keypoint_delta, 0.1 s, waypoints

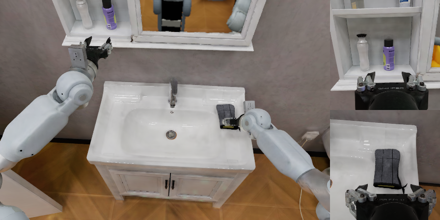R 341 1005 634, -1 85 53, 100 0 3, 101. L -237 566 720, 5 18 98, 100 1 -5, 65. Camera 1051, 0 82 57, 100 0 0

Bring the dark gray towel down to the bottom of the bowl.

R500500500500501500500499500 L501496500506495499498497501
